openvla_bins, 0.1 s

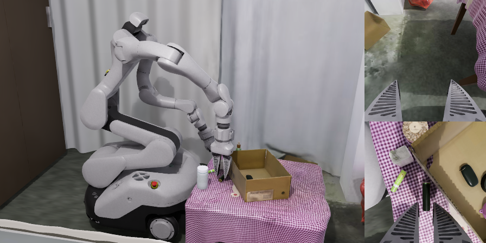R 187 248 1769, 0 94 35, 87 17 -47, 33. L 245 248 2301, 49 85 19, -25 35 -90, 119. Base. Camera 878, 0 -94 -34

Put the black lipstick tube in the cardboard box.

128 130 129 128 128 128 70 128 128 128 128 128 128 252 128 128 128
